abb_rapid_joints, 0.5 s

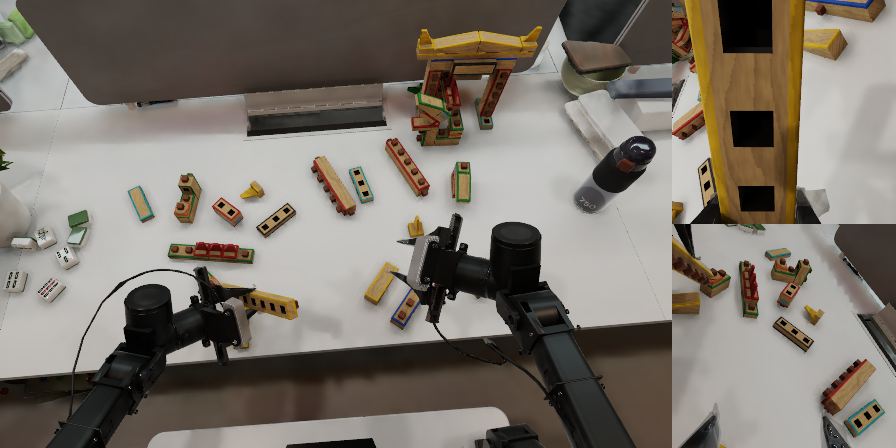R joints 5 67 53 -21 -50 -52, 309 -143 239, 46 80 -38, 87 -32 37, 49. L joints -14 64 34 -3 38 65, 284 124 150, 46 -77 -45, -80 -13 -58, 31. Camera 39 -28 903, 46 -1 -89, -7 -100 -2
T_ROB_R: MoveAbsJ [5.1,67.0,53.3,-20.6,-49.7,-51.6], vmax, fine, tool0;
T_ROB_R: g_MoveTo 49.5;
T_ROB_L: MoveAbsJ [-14.3,64.3,33.9,-3.3,37.8,65.0], vmax, fine, tool0;
T_ROB_L: g_MoveTo 31.3;

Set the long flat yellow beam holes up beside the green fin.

T_ROB_R: MoveAbsJ [20.8,64.4,43.6,2.4,-57.9,-62.2], vmax, fine, tool0;
T_ROB_R: g_MoveTo 49.7;
T_ROB_L: MoveAbsJ [-22.1,92.7,36.8,49.5,57.3,50.0], vmax, fine, tool0;
T_ROB_L: g_MoveTo 19.7;
